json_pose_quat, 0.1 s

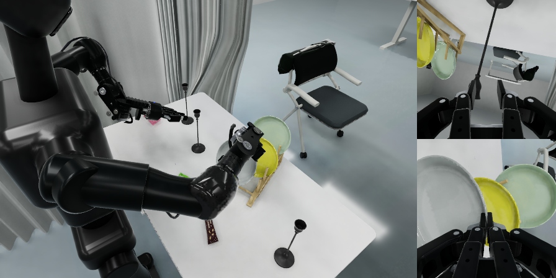R 539 -123 236, 52 45 -73, 82 -5 56, 4. L 441 197 204, 87 -22 -44, 12 96 -24, 34. Camera 41 -600 901, 41 61 -68, 83 -56 0
{"right": {"position": [0.539, -0.123, 0.236], "rotation": [0.047, 0.624, 0.689, 0.366], "gripper": 0.004}, "left": {"position": [0.441, 0.197, 0.204], "rotation": [0.509, -0.013, 0.850, -0.136], "gripper": 0.034}}

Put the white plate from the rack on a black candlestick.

{"right": {"position": [0.537, -0.117, 0.245], "rotation": [0.050, 0.643, 0.678, 0.354], "gripper": 0.000}, "left": {"position": [0.437, 0.177, 0.208], "rotation": [0.516, 0.005, 0.842, -0.157], "gripper": 0.035}}
